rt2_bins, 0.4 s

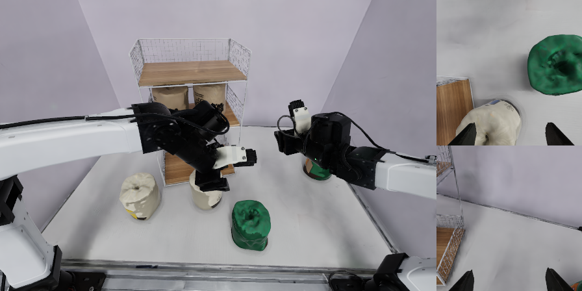R 377 -215 254, 94 17 -30, 22 -96 15, 66. L 216 -13 214, 20 -52 -83, -98 -3 -21, 66. Camera -87 6 590, 76 0 -66, 2 -100 2

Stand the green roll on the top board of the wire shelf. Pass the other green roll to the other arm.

0 131 94 115 123 150 114 77 128 116 102 125 148 107 77
